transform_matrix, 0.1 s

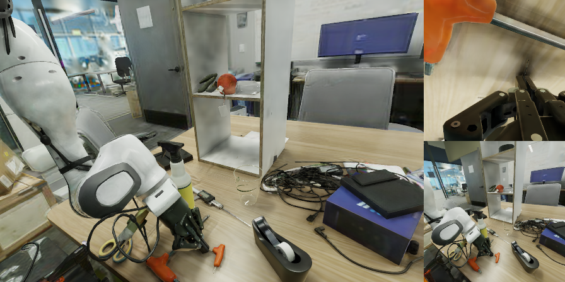R 399 -80 15, 16 -47 -87, 94 34 -1, 1. Camera 125 -341 486, 73 54 -42, 56 -82 -8
matrix: -0.303 0.939 0.160 0.399 0.814 0.343 -0.469 -0.080 -0.496 -0.012 -0.868 0.015; gripper: 0.001

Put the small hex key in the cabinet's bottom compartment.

matrix: -0.303 0.939 0.161 0.400 0.813 0.342 -0.471 -0.080 -0.498 -0.012 -0.867 0.038; gripper: 0.000
